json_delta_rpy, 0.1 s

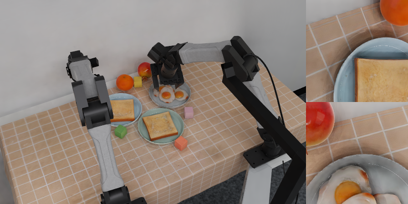R 436 -97 45, 49 -15 -86, -26 -97 2, 74. L 437 199 76, 23 -37 -90, -35 -89 28, 0. Camera -491 424 1056, 63 -31 -72, -44 -90 0

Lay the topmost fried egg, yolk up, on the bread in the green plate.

{"right": {"position": {"x": 0.2, "y": 0.2, "z": -4.8}}}
